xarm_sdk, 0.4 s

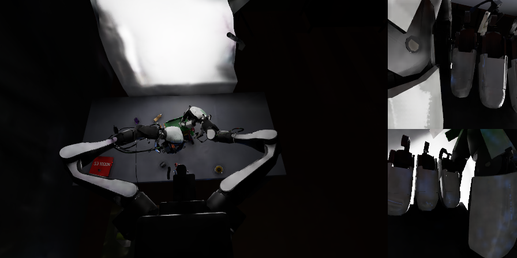R 455 -4 144, 2 97 -24, -100 2 0, 0, tips 40 85 66, 40 60 72, 24 76 9, 40 74 -4, 55 73 -17. L 275 36 145, -66 -21 -72, 34 -94 -4, 9, tips 33 -88 69, 32 -52 72, 19 -71 12, 33 -72 -1, 47 -71 -13. Camera -169 -33 1194, 48 -3 -88, -4 -100 1
right.set_servo_cartesian([454.7, -3.5, 144.4, 179.6, 76.0, -91.7])
right.set_gripper_position(0)
right.move_thumb(40.0, 85.2, 65.7)
right.move_index(40.4, 60.4, 71.9)
right.move_middle(23.8, 75.8, 8.7)
right.move_ring(40.0, 74.4, -4.0)
right.move_little(54.9, 72.5, -16.8)
left.set_servo_cartesian([275.5, 36.2, 145.1, -176.7, 44.0, 22.4])
left.set_gripper_position(79)
left.move_thumb(33.5, -87.7, 69.4)
left.move_index(32.0, -51.5, 71.9)
left.move_middle(18.8, -71.1, 11.6)
left.move_ring(33.1, -72.0, -1.0)
left.move_little(47.2, -71.1, -13.4)

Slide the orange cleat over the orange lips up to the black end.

right.set_servo_cartesian([439.6, -7.7, 118.8, 172.1, 72.2, -97.0])
right.move_thumb(40.1, 85.4, 65.8)
right.move_index(40.4, 60.5, 71.8)
right.move_middle(23.8, 75.8, 8.8)
left.set_servo_cartesian([274.9, 38.1, 137.1, -176.8, 41.2, 21.8])
left.set_gripper_position(0)
left.move_thumb(33.5, -87.9, 69.5)
left.move_index(32.0, -51.4, 71.9)
